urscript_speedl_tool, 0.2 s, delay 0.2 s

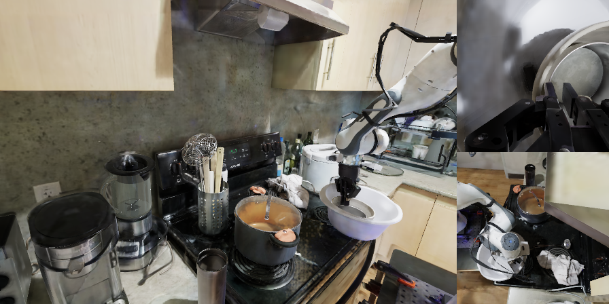R 508 470 823, 2 99 -14, 14 -14 -98, 12. Camera 574, 1 31 95, 100 -3 0

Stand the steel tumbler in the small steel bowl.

speedl(in_tool([-0.054, 0.077, -0.205, 0.00, 0.00, 0.02]), a=5)
rq_move(222)
